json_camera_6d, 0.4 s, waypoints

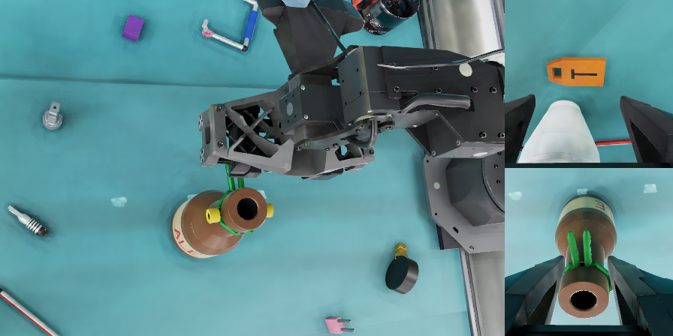R 1 -6 568, -38 22 90, 92 3 38, 30. L -342 216 525, -18 5 98, -64 -77 -8, 61. Camera 696, 37 -21 -90
{"right": {"position": [0.001, -0.006, 0.568], "rotation": [-0.054, -0.974, 0.219, 0.924, 0.035, 0.380], "gripper": 0.030}, "left": {"position": [-0.342, 0.216, 0.525], "rotation": [-0.750, 0.639, -0.172, -0.636, -0.767, -0.079], "gripper": 0.061}}

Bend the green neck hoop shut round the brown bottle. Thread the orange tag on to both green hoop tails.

{"right": {"position": [-0.004, -0.003, 0.570], "rotation": [-0.111, -0.975, 0.194, 0.923, -0.029, 0.383], "gripper": 0.030}, "left": {"position": [-0.343, 0.219, 0.532], "rotation": [-0.746, 0.639, -0.186, -0.635, -0.767, -0.088], "gripper": 0.062}}
